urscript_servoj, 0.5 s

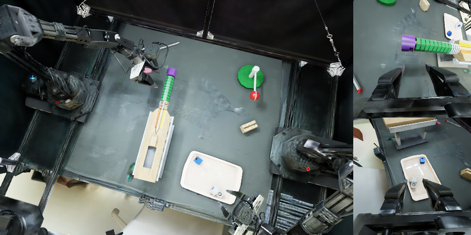R joints 72 8 37 -58 69 127, -229 -218 102, 33 73 -60, 93 -36 7, 41. L joints 43 -2 48 -69 37 87, 142 137 88, -16 -68 -71, -96 -7 27, 60. Camera -204 -40 936, 24 7 -97, 26 -97 0
servoj([1.2591, 0.1474, 0.6421, -1.0206, 1.2075, 2.2221]) # right
rq_move(85) # right
servoj([0.7546, -0.0408, 0.8375, -1.1993, 0.6459, 1.5151]) # left
rq_move(9) # left

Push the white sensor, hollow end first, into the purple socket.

servoj([1.0134, 0.0494, 0.5068, -0.6050, 1.0959, 1.7733]) # right
rq_move(35) # right
servoj([0.7573, -0.0183, 0.9182, -1.4584, 0.5956, 1.7536]) # left
rq_move(7) # left
